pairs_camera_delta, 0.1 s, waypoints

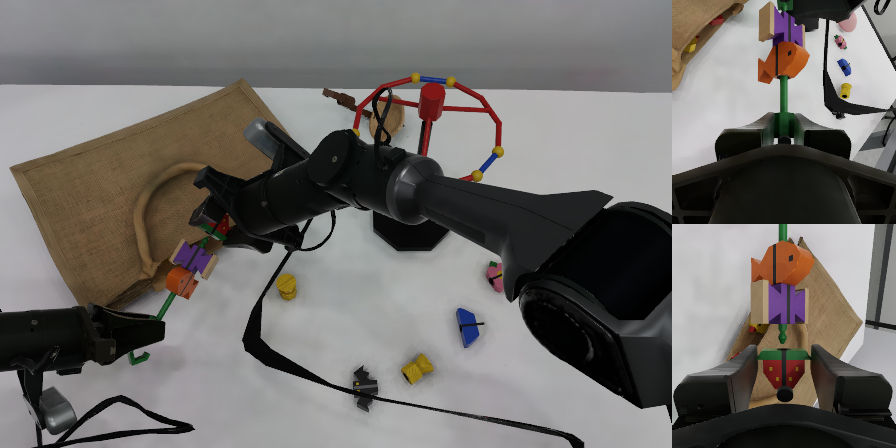R -144 3 666, -72 24 65, -66 -52 -53, 43. L -213 120 632, 77 4 64, 63 7 -77, 17. Camera 698, -2 -54 -84

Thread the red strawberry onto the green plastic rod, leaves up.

R: position x=-2 y=+5 z=-1 rotation rx=-0.1 ry=-0.4 rz=-0.1 grip=-43 | L: position x=-1 y=+0 z=+0 rotation rx=+0.0 ry=+0.4 rz=-0.2 grip=-17
